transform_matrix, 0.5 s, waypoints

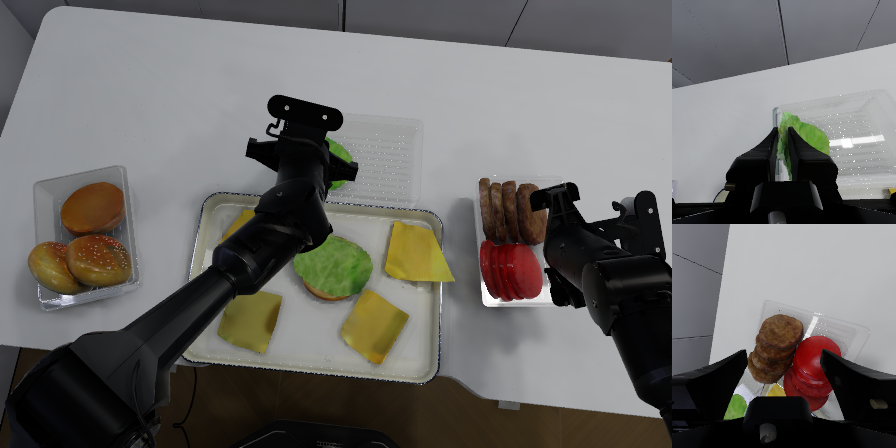R 392 -253 119, 52 -2 -85, -80 -37 -47, 98. L 499 86 113, 75 9 -66, -5 -98 -19, 13. Camera 156 11 759, 33 3 -95, 11 -99 1
right matrix: 0.308 -0.797 0.519 0.392 -0.927 -0.374 -0.025 -0.253 0.214 -0.473 -0.854 0.119; gripper: 0.098
left matrix: 0.661 -0.047 0.749 0.499 -0.175 -0.980 0.093 0.086 0.730 -0.192 -0.656 0.113; gripper: 0.013

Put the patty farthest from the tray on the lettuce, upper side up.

right matrix: 0.310 -0.797 0.518 0.413 -0.926 -0.376 -0.024 -0.255 0.214 -0.473 -0.855 0.092; gripper: 0.099
left matrix: 0.665 -0.048 0.745 0.498 -0.178 -0.979 0.095 0.086 0.725 -0.196 -0.660 0.113; gripper: 0.032
